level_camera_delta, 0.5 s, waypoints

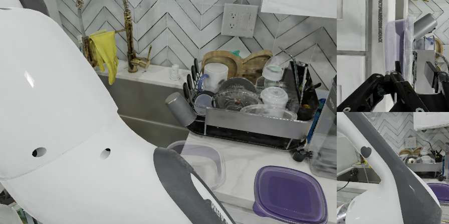R 55 513 353, 3 19 98, 5 -98 19, 40. Camera 569, 0 60 80, 100 0 0

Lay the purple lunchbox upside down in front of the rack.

R506509536522504494501
